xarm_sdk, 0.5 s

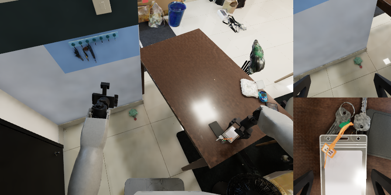R 427 -492 24, -24 32 -92, 80 60 0, 79. L 595 292 214, 78 9 -62, -2 -98 -17, 89. Base. Camera 161 58 941, 50 0 -86, 0 -100 -1
right.set_servo_cartesian([426.9, -492.4, 24.1, -179.8, -23.7, 126.5])
right.set_gripper_position(750)
left.set_servo_cartesian([595.3, 292.3, 214.4, -164.3, -49.8, -13.5])
left.set_gripper_position(839)
base.move(0.0, 0.0, 0.0)

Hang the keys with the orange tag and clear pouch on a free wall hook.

right.set_servo_cartesian([430.9, -492.3, 14.7, -180.2, -23.4, 127.0])
right.set_gripper_position(745)
